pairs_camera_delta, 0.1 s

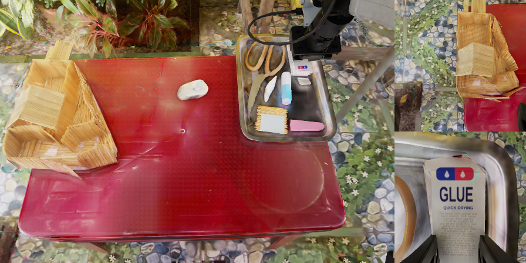R 258 -184 684, 2 17 99, 100 -3 -2, 35. L -364 -88 324, -3 -2 100, 100 -3 2, 98. Camera 568, 0 -45 -89

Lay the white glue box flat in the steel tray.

R: position x=+0 y=-1 z=+0 rotation rx=+0.3 ry=+0.1 rz=-0.6 grip=+13 | L: position x=+0 y=+0 z=+0
